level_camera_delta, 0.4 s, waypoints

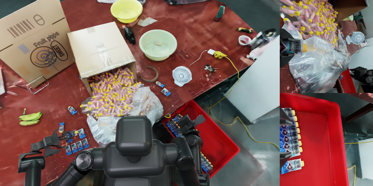R 390 1306 418, 37 82 44, 56 18 -81, 48. L -457 1127 289, 78 40 48, 39 28 -87, 20. Camera 1282, -1 88 47, 100 1 0

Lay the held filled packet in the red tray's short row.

R461460515511502511501 L608487551519507495488
